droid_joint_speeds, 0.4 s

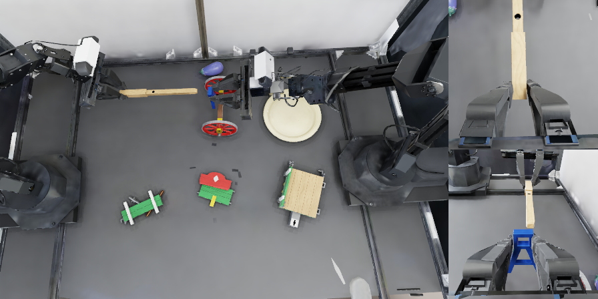R joints -36 11 41 -43 -49 22, 199 -21 169, 10 98 -18, 99 -9 6, 21. L joints 67 -6 42 -55 55 108, 235 222 133, -8 -69 -72, -99 11 1, 16. Camera -162 -30 810, 31 -1 -95, -6 -100 -1

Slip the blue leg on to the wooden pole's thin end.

[0.03, 0.09, -0.08, 0.05, 0.02, -0.01, 1.00, 0.00, 0.00, 0.00, 0.00, 0.00, 0.00, 1.00]
